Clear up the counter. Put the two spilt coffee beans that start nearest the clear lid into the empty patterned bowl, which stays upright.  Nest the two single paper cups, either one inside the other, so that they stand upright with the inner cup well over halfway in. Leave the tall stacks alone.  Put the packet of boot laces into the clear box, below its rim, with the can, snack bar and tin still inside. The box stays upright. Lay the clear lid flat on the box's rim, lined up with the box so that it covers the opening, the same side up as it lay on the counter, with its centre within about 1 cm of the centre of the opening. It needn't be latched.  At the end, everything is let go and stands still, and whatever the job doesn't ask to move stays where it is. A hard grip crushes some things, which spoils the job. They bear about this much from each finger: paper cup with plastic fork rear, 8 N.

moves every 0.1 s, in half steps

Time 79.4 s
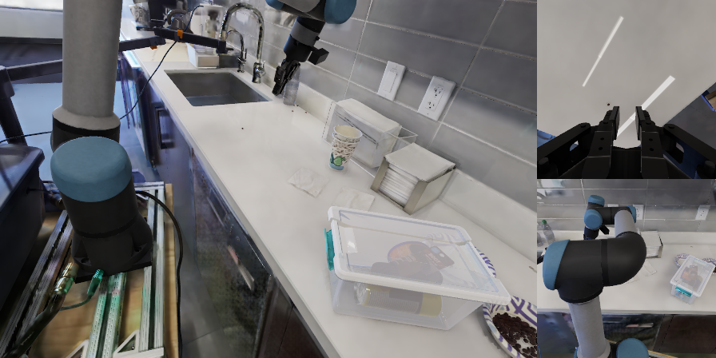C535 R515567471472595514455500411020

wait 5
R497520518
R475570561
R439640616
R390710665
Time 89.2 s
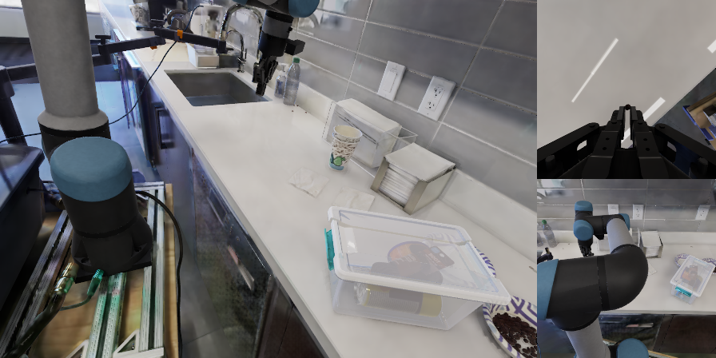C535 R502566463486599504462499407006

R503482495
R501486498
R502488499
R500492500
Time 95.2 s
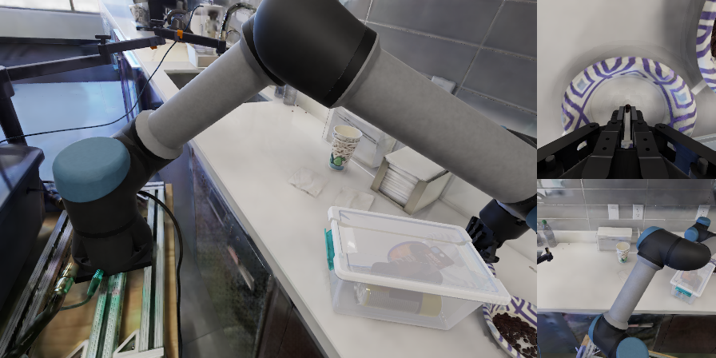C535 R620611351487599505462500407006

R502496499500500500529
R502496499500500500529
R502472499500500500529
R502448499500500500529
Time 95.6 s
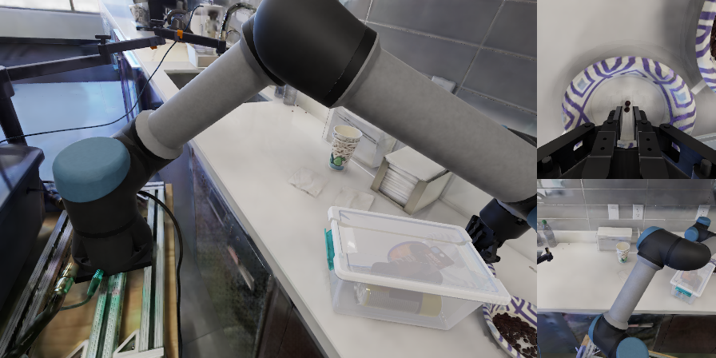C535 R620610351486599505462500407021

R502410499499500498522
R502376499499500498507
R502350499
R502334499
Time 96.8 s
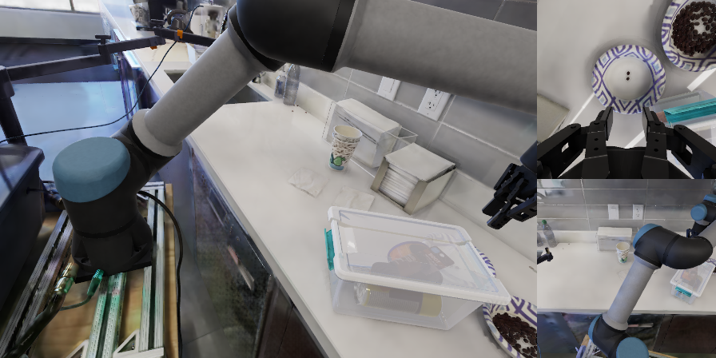C535 R620578351487599505462500407035

R500500500
R500504500
R500508500
R500508500
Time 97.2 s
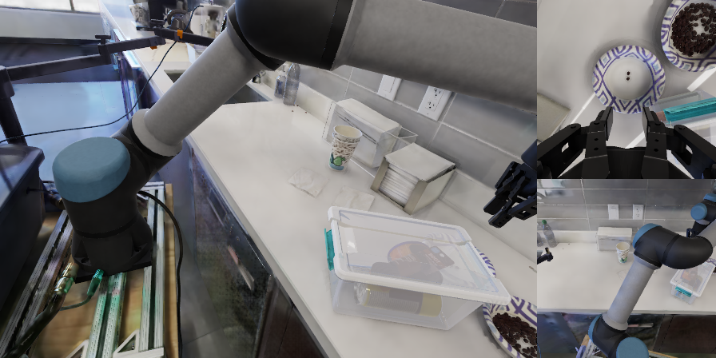C535 R620577351488599505462500407035

R500508500
R500506500
R500504500
R500504500
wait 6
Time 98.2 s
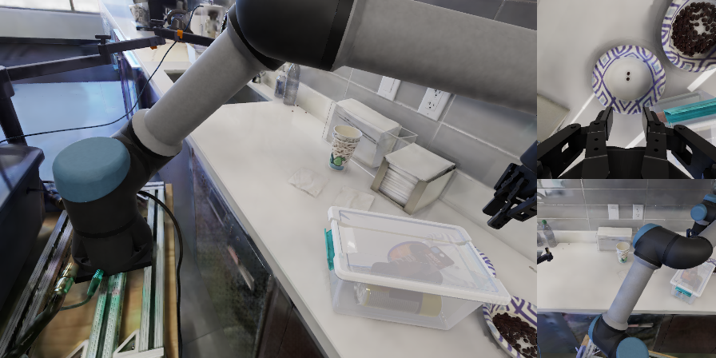C535 R620578351487599505462500407035

hold
hold
hold
hold
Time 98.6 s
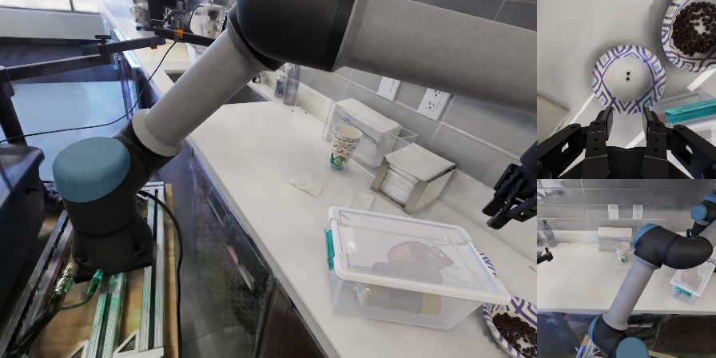C535 R620578351487599505462500407035

hold
hold
hold
hold
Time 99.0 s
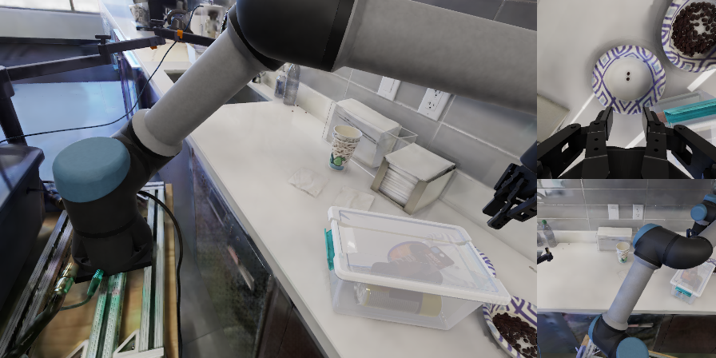C535 R620578351487599505462500407035

hold
hold
hold
hold
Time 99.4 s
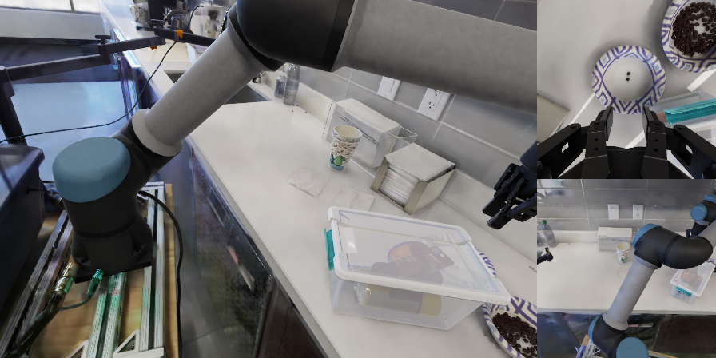C535 R620578351487599505462500407035

done
